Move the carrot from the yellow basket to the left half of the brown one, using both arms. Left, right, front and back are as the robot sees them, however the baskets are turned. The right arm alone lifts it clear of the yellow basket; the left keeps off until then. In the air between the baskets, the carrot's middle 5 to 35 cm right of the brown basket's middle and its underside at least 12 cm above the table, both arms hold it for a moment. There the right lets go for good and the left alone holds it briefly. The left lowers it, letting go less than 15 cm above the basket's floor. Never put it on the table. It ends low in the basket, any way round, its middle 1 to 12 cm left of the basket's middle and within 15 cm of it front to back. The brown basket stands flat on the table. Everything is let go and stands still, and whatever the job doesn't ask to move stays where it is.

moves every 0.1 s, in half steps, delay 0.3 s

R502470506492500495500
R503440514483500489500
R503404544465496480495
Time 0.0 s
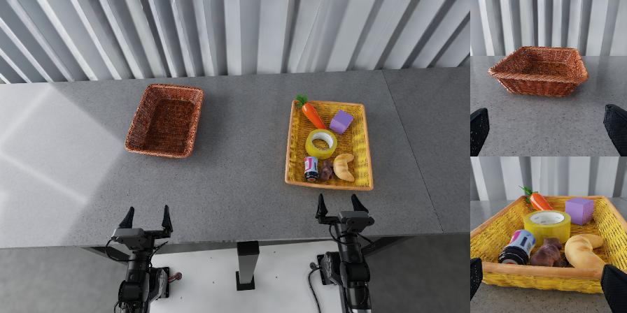C561 R576714330498512599600509501100 L429707320499507600600498501100

R503376572454492471495
R503380606448486468491
R503396627448482466494
R500420640452478471492
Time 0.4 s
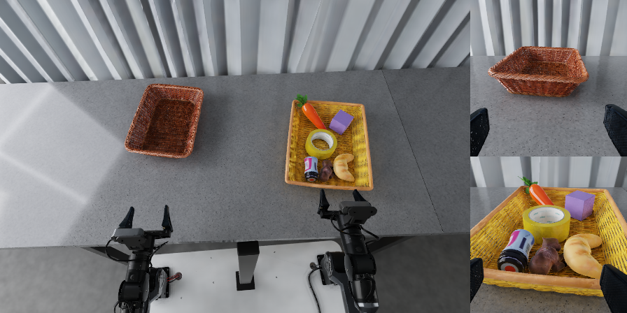C561 R577707334498527596600505501097 L429707320499507600600498501100

R500436644457476477494
R502454646463474479491
R500464646467472482494
R498478642473470484492
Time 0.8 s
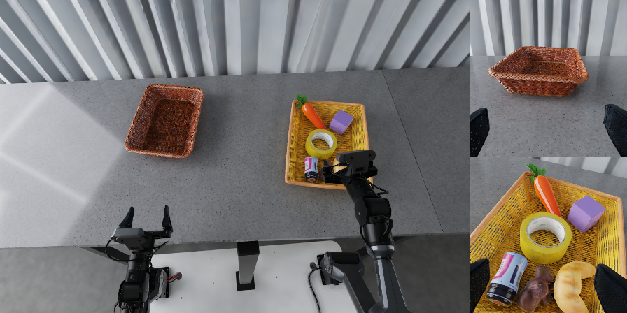C561 R576693354495556583599490512086 L429707320499507600600498501100

R498484638477468488494
R500492620483470491491
R499492602486470493494
R498482564492476493500
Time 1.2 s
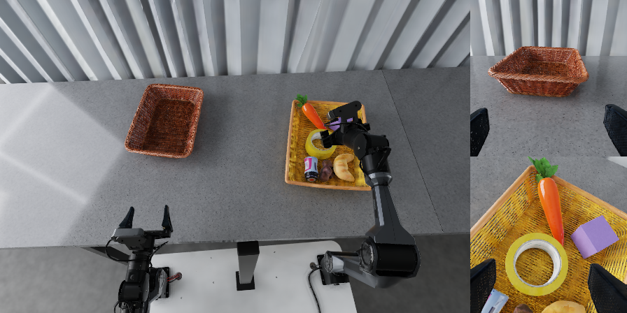C561 R576693381490574567594485531076 L429707320499507600600498501100

R497470536498482496500
R498454506504490498500
R497444490508494501500
R497438480510496503500
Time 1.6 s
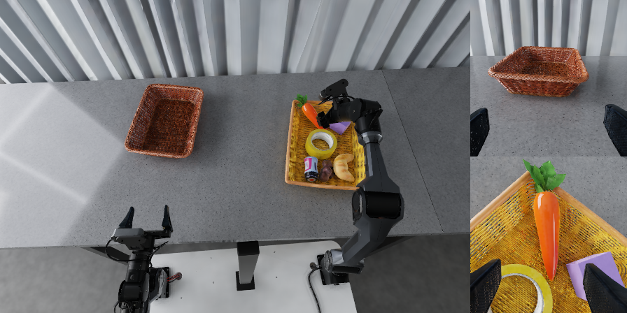C561 R576701400485582555588486546069 L429707320499507600600498501100

R498436478510498503500
R498436478510498503500
R498436478510498503500
R500436478510498503500
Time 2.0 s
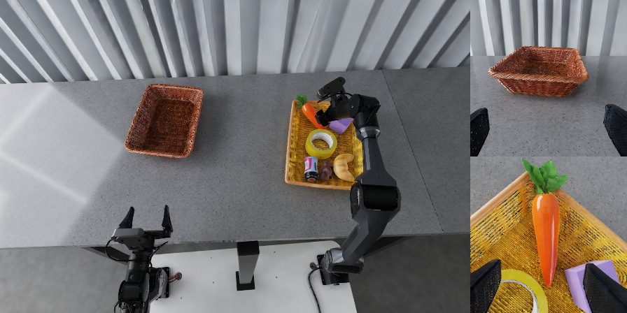C561 R576703403484583553587486548069 L429707320499507600600498501100

R500436478510498503500
R498436478510498503500
R498436478510498503500
R498436478510498501500
R498436478510498501500
R498436478510498503500
R500500500500500500500
hold
R500488496
R497460486506500500500
R495442484510498501500
R495438482510498501500
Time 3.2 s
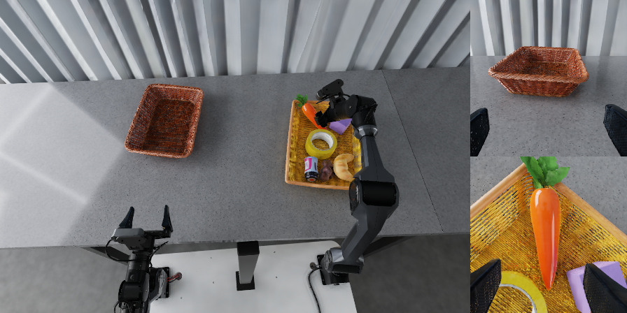C561 R577709404484585550587488548069 L429707320499507600600498501100

R495438482510498501500
R492452499506494500493 L504462498502502496500
R489464517502490502493 L508424499502504494500
R486488535496484502491 L518380503499510488500
R481506539490478503494 L528354508493514481500
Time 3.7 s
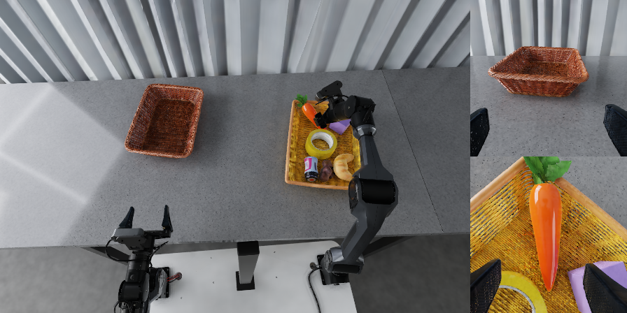C561 R577710405484585550587488548067 L429707319499507600600498501100

R480512527490478503500 L539348519488520477492
R481510513492478503500 L546352525484522475492
R486486499498484504500 L562362536478528474491
R488462493504488502500 L571370545476532474495
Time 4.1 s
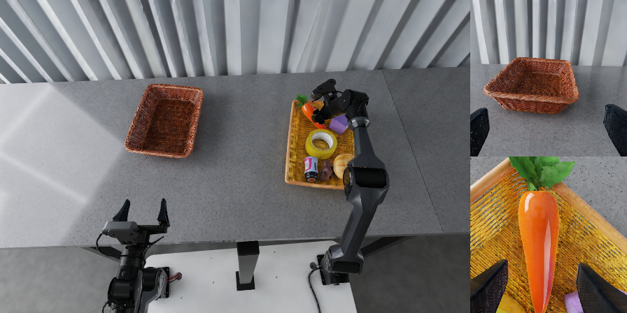C561 R576721414481589542584492554057 L431690320504509600600494497098

R491438489508492503500 L584382556472536474493
R493424487510494503500 L592390563470538476500
R493420487512496503460 L605406572469544480494
R493418489512496503460 L615420574467546480500
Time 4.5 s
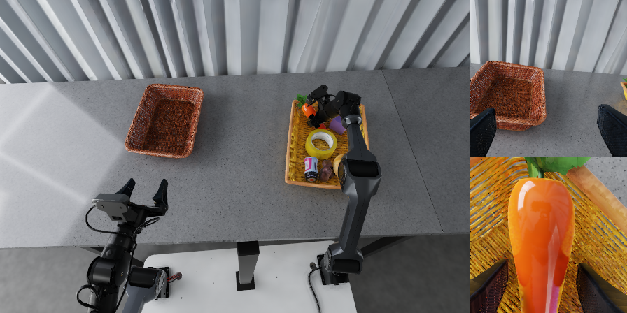C561 R575733416478592534580497560057 L440668327519519596597480485087

R493420489512496503460 L625444577463548481494
R493420487510496505468 L633460573463550483495
R493422487510496505469 L626480561465546484500
R493422487510496503469 L617494548467544486500
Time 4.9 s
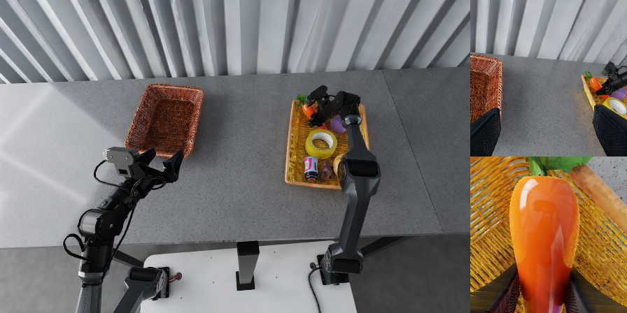C561 R575733416479592534580496560032 L455655341540534585590467471079

R491404487515496509490 L589492522477534486500
R489388487519496513490 L568488503485526489500
R479342483530494524490 L543474481495518490500
R472300476540492533490 L528462468501514490500
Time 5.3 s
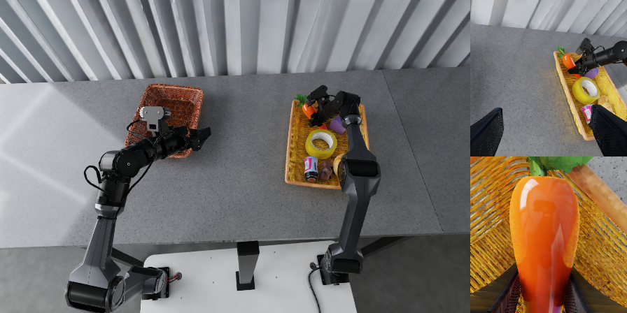C561 R575733416478591534580496560032 L472658358557550565581455462076

R442274464545488541490 L523458461505510488500
R415270454545486545490 L523458461505510488500
R382292440537482547490 L523458461507510490500
R363312428531480548490 L521458463507508490500
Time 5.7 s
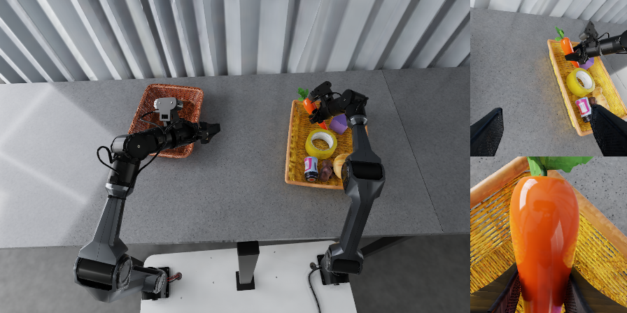C561 R572723417468585542580500561032 L477661363561554558579452462076

R347332417523476550490 L519458463507508490500
R338342408518474551490 L516456465505508488500
R341350399514476551490 L514456465505506488500
R345356391510476553490 L514458465507506490500
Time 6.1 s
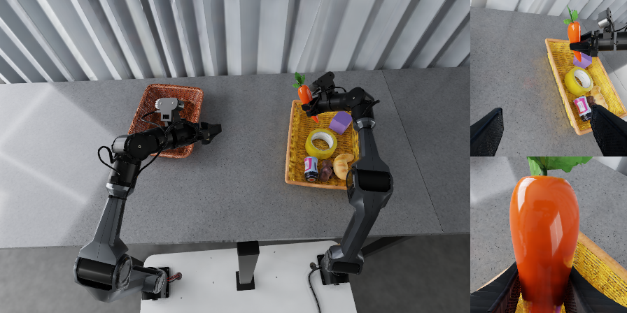C561 R558704413449570550576510564032 L478661362562554557579452461076

R350364379506476553490 L516458467507506490500
R353368371502476554490 L518458469507508488500
R359374362496476554490 L516458469507506488500
R364376356492476556490 L514458469507506490500
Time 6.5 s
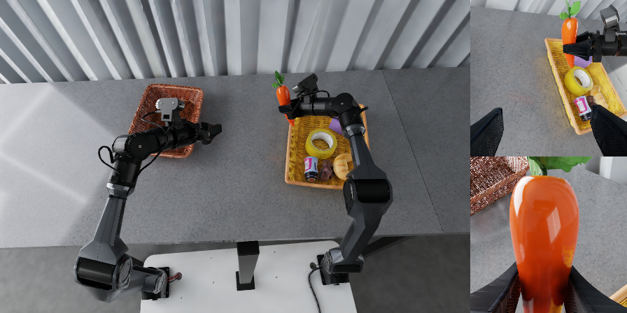C561 R535694402431556546567526569032 L478661362562554557578452461076

R372382347488474555490 L514458467505506490500
R381386339484474557490 L516460465505508490500
R397394342482474553490 L516458465505508490500
R412398348483476549490 L514456465507508490500
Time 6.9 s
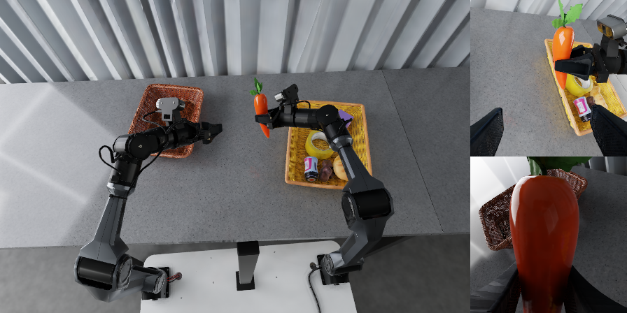C561 R513688387418543537555544571032 L478661363562554557578452461076

R439404373487480541490 L516458465507506490500
R459408395492482535490 L518458467507506490500
R477410422498484530490 L518458467507506488500
R488414437504484524490 L514458467505506490500
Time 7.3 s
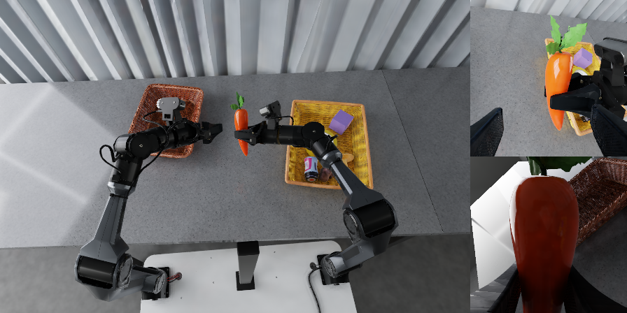C561 R498684370409532528542562566032 L478662363562554557578452461076

R492416443506484523490 L512460467505506490500
R494418445507484521490 L512460467505506490500
R494418445509484521490 L512458465505506490500
R494416445509484521490 L512458465505506490500
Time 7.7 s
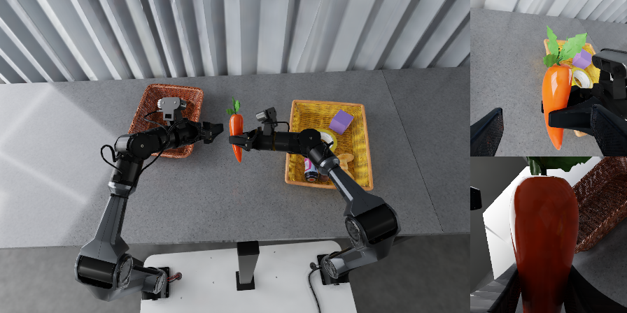C561 R494683365408528527539567563032 L479662363562554557578452460076

R494416445509484521490 L512458465505506490500
R494416443509482521490 L512458465507506490500
R494416443509482521490 L512458465507506490500
R494416443509482521490 L512462467505506490500
R494416443509482521490 L512462469505506490500
R494416443509482521490 L512464469505506490500
R494428447507484517490 L510464469505506492500
R495450460505486512490 L510464471505506492500
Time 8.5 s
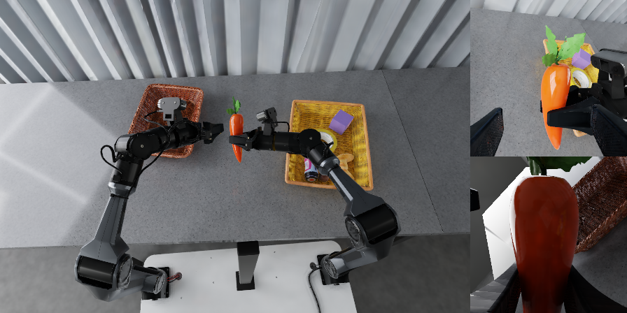C561 R494682365408528527539568563032 L479661363562553557578452460076

R496472474504488506490 L510464469505506492500
R495484482502490504490 L510464469505506492500
R495486484502490504490 L510466469505506492500
R495486484502492504490 L510466469505506492500
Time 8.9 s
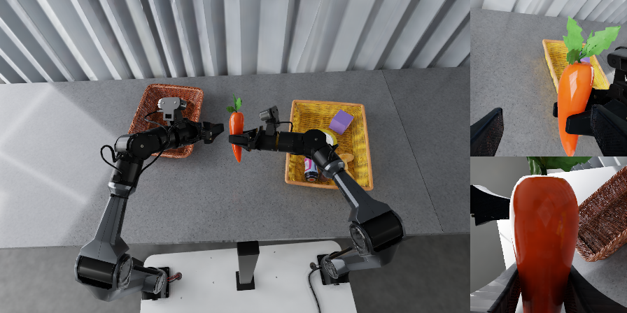C561 R494675361405521525532568566032 L479661363562553557578452460076

R495486484502492504490 L510466469505506492500
R495488486500492504490 L510466469505506492500
R497488486500492504490 L510466471505506492500
R497488484500492504490 L510472475504506494500
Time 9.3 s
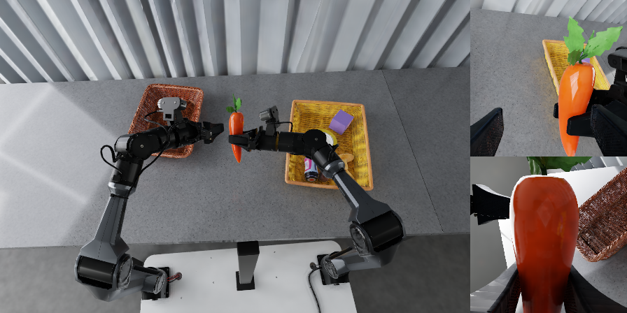C561 R494674361405520524531568566032 L479661363562553557578452460076

R495488486500492504490 L507482482502504496500
R497488486500492504490 L505488488
R497488486500492502490 L505488490
R497488486500492502490 L505488490
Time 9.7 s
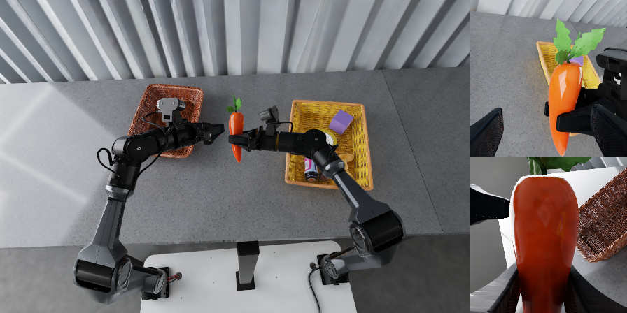C561 R494674361405520524531568566032 L480658360564551557576450458076

R495488484500492504490 L505488490
R497490484500492504490 L505490490
R497490484500492502490 L505490490
R497490484500492502490 L503490492
R495492484500492502490 L503492492
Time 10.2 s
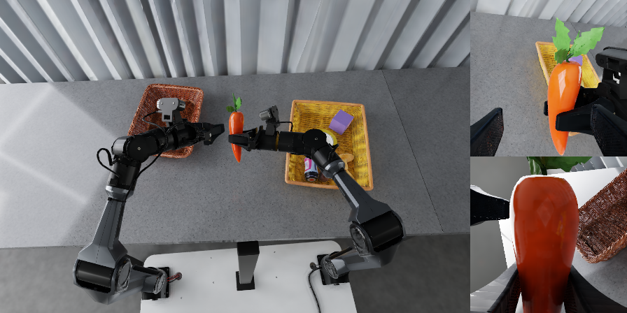C561 R494674361405520524531568567032 L480658360565551557576450458076

R495490484500492502490 L503492492
R497490484500492502490 L502492494
R497490484500492502490 L502494494
R497490484500492502490 L502494494
R497490484500492502490 L502494494
R497490484500492502490 L502494494
R497492488500494502490 L502494494
R499494492 L502494496
R500496496 L502496496
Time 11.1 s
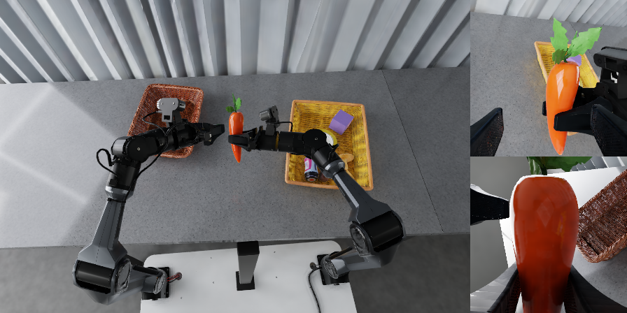C561 R494674360405520523530568567032 L481658360565550557576450458076

hold
hold
hold
hold
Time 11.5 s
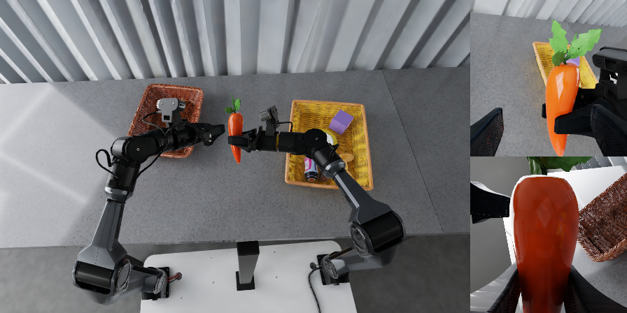C561 R494673359404519521529568568032 L481657359565550557575450457076

R498500500 L518498507502502498500
L537498517504502496500
L560506532507504492493
R496500500 L575516551507504490493
L570526561507502492500
R496500500 L562528560509502493500
R496500500 L541518547508500495500
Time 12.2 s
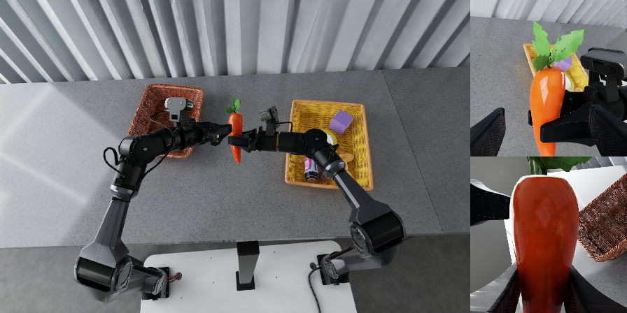C561 R494673359404519521529568568032 L488656360569547555573449453071

R494500500 L528508534506498496500
R494500502 L513502521
R496500502 L505498514
R498502504 L499496512504498500460
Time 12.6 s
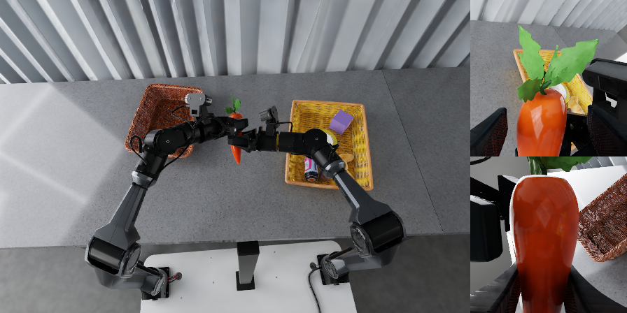C561 R493673358404519521528568568032 L498662368571544554570447451069

R498502504 L497494510504498500460
R496502504 L497494510504498500460
R496506504 L502492502504500498461
R496506504 L502494502504500498463
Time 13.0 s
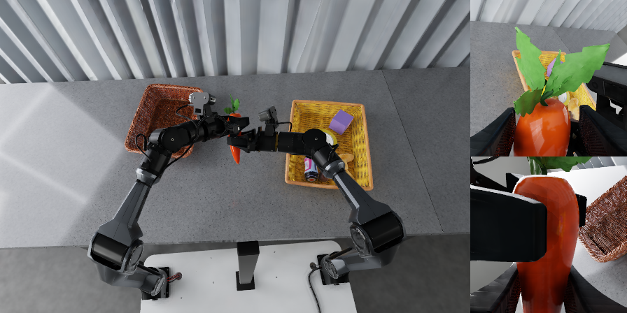C561 R493672358404519521528568568032 L499663370571544555570447451047

R496506506 L504494504504500500464
R496506504 L502494502504498500464
R494506504 L502494502
R494506504 L502494502
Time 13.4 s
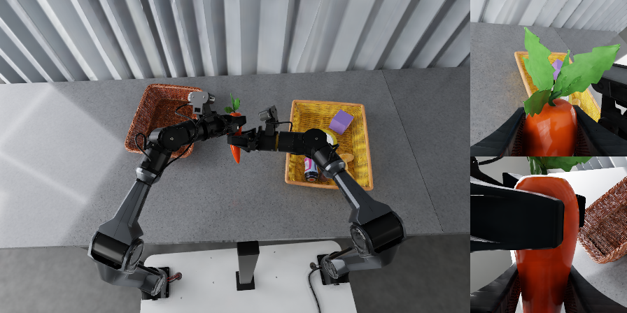C561 R493672358404519521528568568032 L499663370571544555570448451037

R494506504 L500496502
R492506503 L500494502
R492506503 L500494502
R492506503 L498496502
R490506503 L498496502
R490506503498500500539 L498496502
R490506503498500500539 L498496502
R492506503498500500533 L498496500
R496508506498502500513 L494496502
R516508507 L494496502
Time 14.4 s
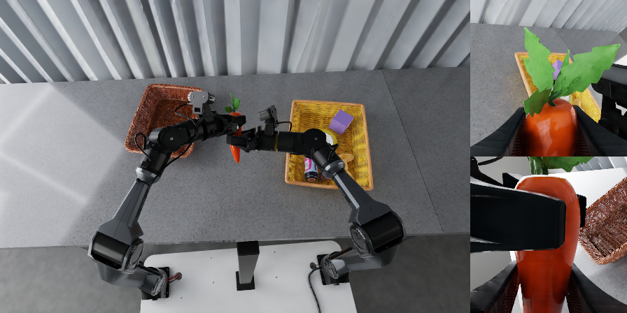C561 R492672358404519521528567568047 L499663370571544555570448451037

R534504502 L494498502
R571500495498510500500 L492496501
R601496485498516498500 L492496501
R618494482498526496500 L485498513504498502490
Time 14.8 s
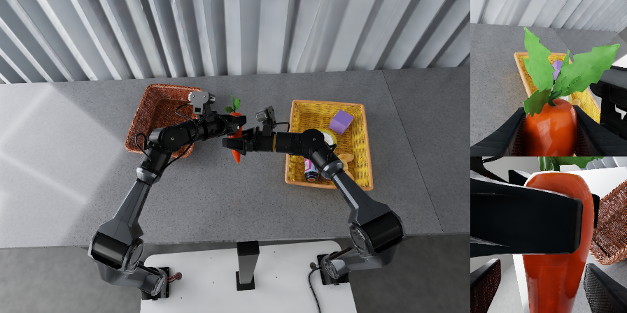C561 R492671358404518521528567569069 L499663370571544555570448451037

R620496482500532494500 L476502524506496506490
R591506488498530496500 L452508555511490517490
R566512497496524496500 L434514582514486527490
R536520505494516498500 L406524606517482537490
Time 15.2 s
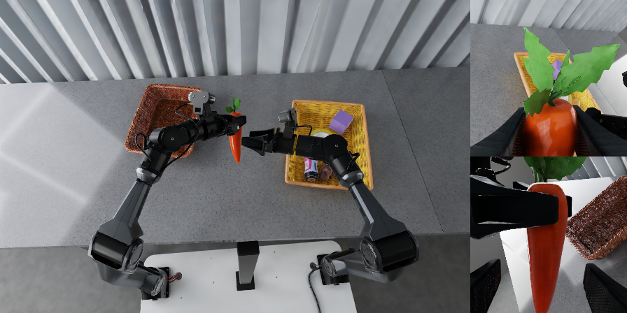C561 R507668356407518531535567566069 L499663370571543555570449450037

R521522514494510498500 L388530616519480545490
R513524515494506498500 L372532615517478549490
R511524517494506498500 L364532609517476549490
R509524517494506498500 L355530600513476549490
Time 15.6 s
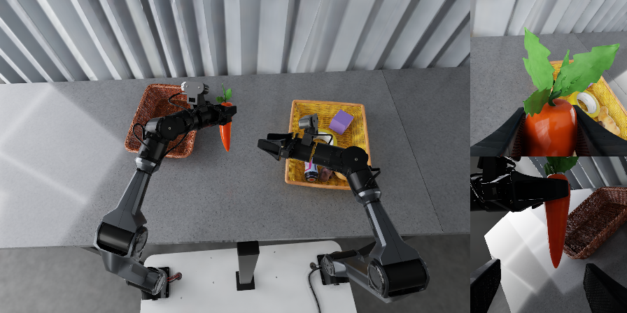C561 R516665352410518540541565564069 L490665383562548562579461452037

R509524517494506498500 L351528592511476549490
R509524517494506498500 L346530581509474549490
R507524515494504498500 L340530575507474549490
R507524515494504498500 L337532565503474548490
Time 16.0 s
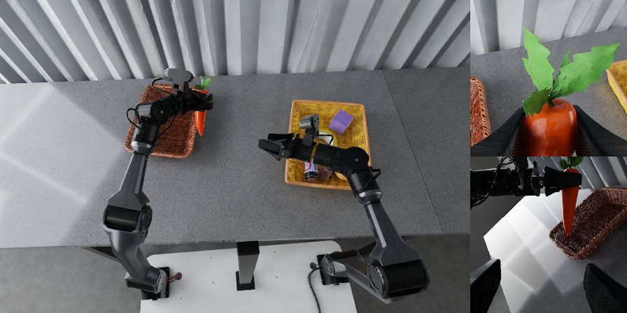C561 R517665352410518541542565564069 L470672401541557571590484460037

R507524515494504498500 L334534557501474548490
R509524517494506498500 L334542545495472548490
R509524517494506498500 L337548539493472548490
R507520515494504498500 L352566526485474545490
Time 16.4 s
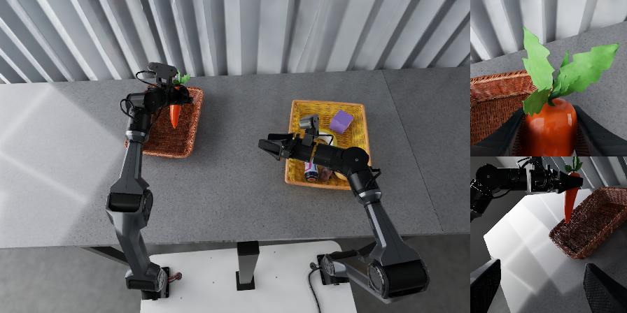C561 R517665352410518541542565564069 L447682414519565574596505472037

R507518515496504498500 L365580517479474541490
R507518513496504498500 L396588503476476534490
R505516512496504498500 L420590494476478528490
R505516512496504498500 L445570488480482523490
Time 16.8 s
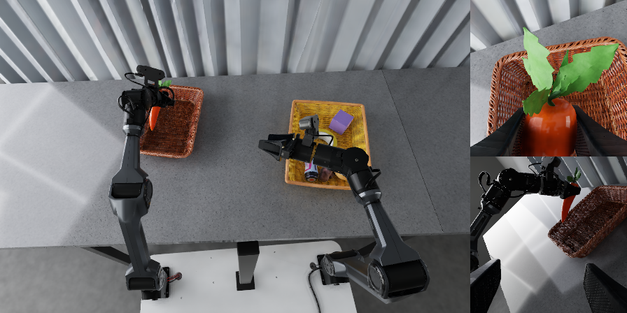C561 R517666353411519541542565563069 L426697421496573568596523481037

R505516512496504500500 L459554483483486521490
R505516512496504500500 L469528482487490517490
R505516512496504500500 L473506482491492517490
R505514512 L473484486497494516524
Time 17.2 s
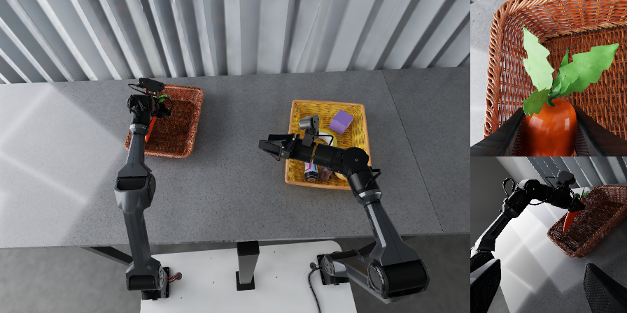C561 R517666353411519541542565563069 L417717422483582555595529485037

R505514512 L473470488501496514524
R505514514 L473460490503496514520
R505512512 L473458488505496514500
R505512512 L477440482507498513500
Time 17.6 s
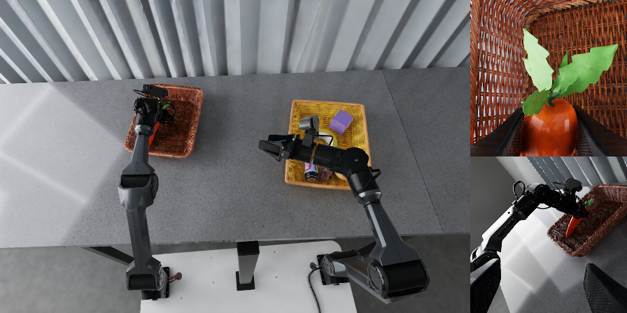C561 R517667353411519541543565563069 L417725421481585548594530485048

R505512512 L482424475511500513500
R505514512 L491384457519502511500
R505514512 L502356444528506508500
R505512512 L515346427532506502500
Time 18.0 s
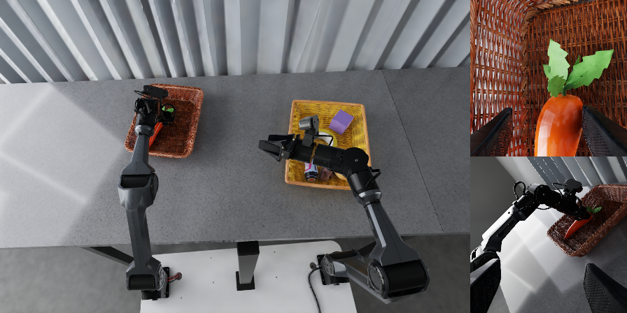C561 R517667353411519541543565563069 L417725420480586548594530485060

R503510510 L524350417534506496500
R503510510 L538372416531504482500
R503508510 L550390419528502470500
R503508510 L540418439522500471500
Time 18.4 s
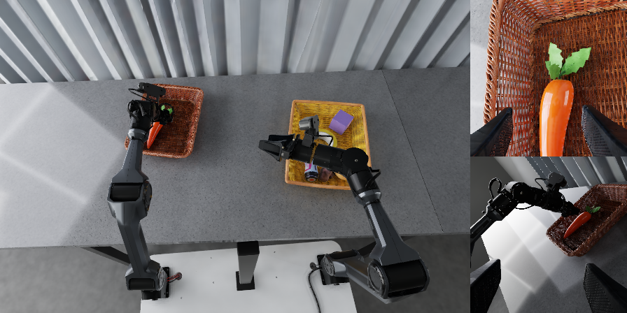C561 R517667353411519541543565562069 L421709411484581557594530485060

R503508510 L527440456517498479500
R503510510 L508462476511498493500
R503510510 L495478488508498501500
R501508508 L488484493506498504500
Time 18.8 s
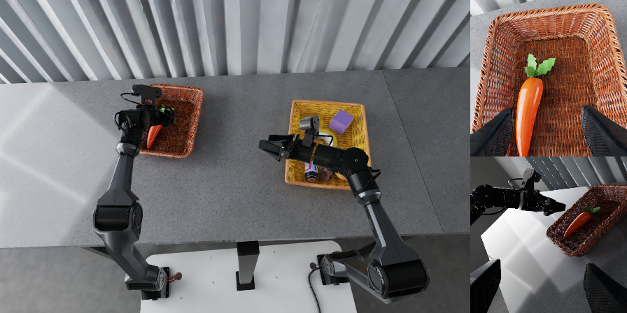C561 R517667353411519541543565562069 L430694400498575567598514487060

R501508508 L488486495506498506500
R501508508 L486484495506498506500
R501508508 L486482495506498506500
R501508508 L486482495506498506500
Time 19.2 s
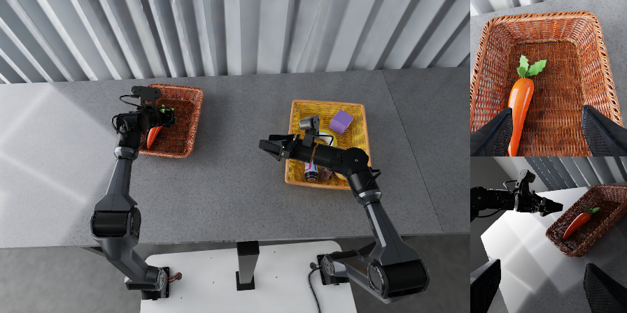C561 R517667353411519542543565562069 L431693398501574568599510487060

R501508508 L486482497506498506500
R501508508 L486482497506498506500
R501508508 L486482497506498506500
R501508508 L486482497506498506500
R502508506 L486482497506498506500
R500506502 L486484497506498506500
L488490497504500506500
L492496499
L494500500
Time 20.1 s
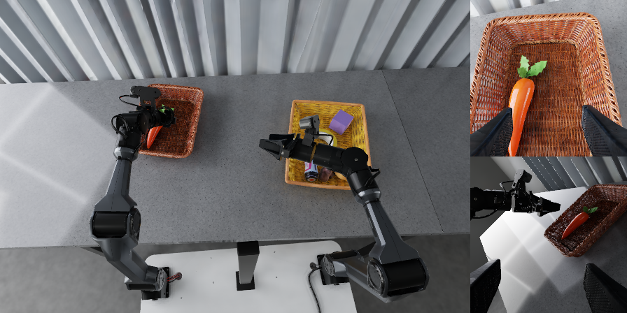C561 R518668354411520542544566561069 L431692398501573568599510488060

L492502499
L492502499
L492502499
L492502499
L492502499
L494502500
L494500500
L496498500
hold
